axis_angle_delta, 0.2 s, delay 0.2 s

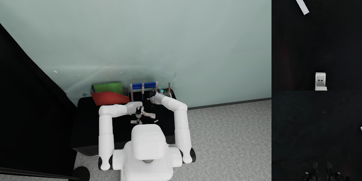R 536 -161 82, -1 -7 -100, -98 22 -1, 18. L 401 11 61, 0 1 -100, -98 18 1, 20. Camera -119 52 1247, 62 -3 -79, -7 -100 -2

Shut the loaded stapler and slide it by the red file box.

right position: 0.0 0.0 0.0; gripper: 1.8
left position: 2.9 6.5 0.4; rotation: 0.04 -0.02 -1.00 16.5; gripper: 0.0
